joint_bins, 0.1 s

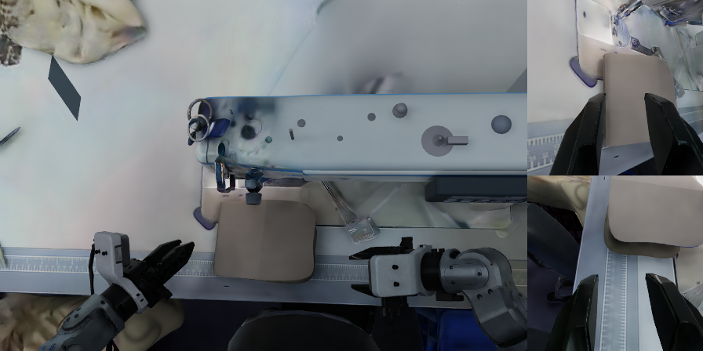R joints -7 -46 18 -35 6 18 66, 140 -48 67, -6 80 -59, 100 8 1, 33. L joints 48 59 28 -28 -91 26 -25, 161 204 77, 67 -55 -50, -10 -73 67, 28. Camera 152 3 861, 15 11 -98, 5 -99 -10

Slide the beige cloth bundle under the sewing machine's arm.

123 136 139 125 120 132 123 105 128 128 128 128 128 128 128 88
